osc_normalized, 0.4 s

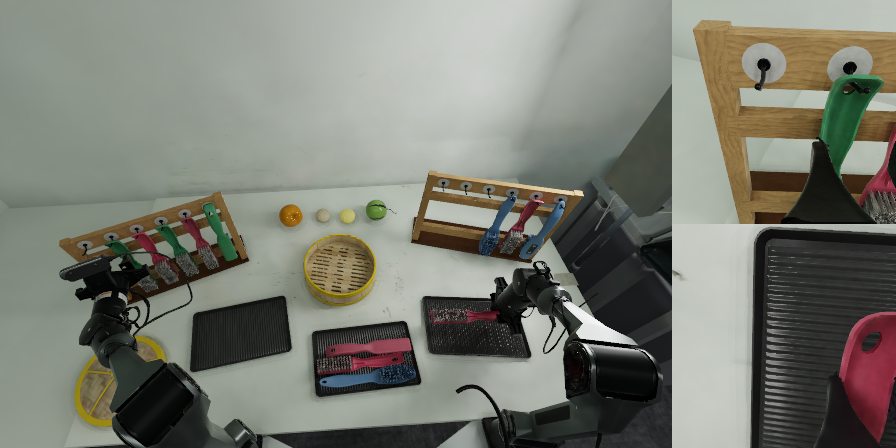R 269 -360 65, 9 -6 -99, -100 3 -9, 27. L 376 582 258, 89 36 -28, 38 -93 0, 39. Camera -71 74 926, 62 -2 -79, -6 -100 -2

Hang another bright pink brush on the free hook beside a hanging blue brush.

[0.076, 0.030, 0.190, -0.068, -0.374, 0.260, 0.77, -0.034, -0.009, 0.005, -0.010, -0.005, 0.010, 0.23]
